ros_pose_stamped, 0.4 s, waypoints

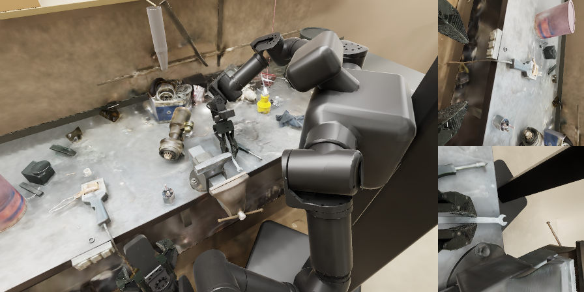R 323 -98 40, -51 41 -76, 64 77 -2, 12. L 378 443 137, 75 -31 -59, -38 -93 1, 95. Camera 56 591 826, 31 -65 -70, -90 -43 -1
right_pose: {position: {x: 0.3232, y: -0.0976, z: 0.0403}, orientation: {x: -0.323, y: -0.879, z: -0.111, w: 0.332}}
right_gripper: {position: 0.0119}
left_pose: {position: {x: 0.3781, y: 0.4428, z: 0.1374}, orientation: {x: 0.874, y: -0.171, z: 0.445, w: 0.092}}
left_gripper: {position: 0.0946}

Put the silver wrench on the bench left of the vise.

right_pose: {position: {x: 0.3857, y: -0.1105, z: 0.1411}, orientation: {x: -0.346, y: -0.872, z: -0.126, w: 0.322}}
right_gripper: {position: 0.0000}
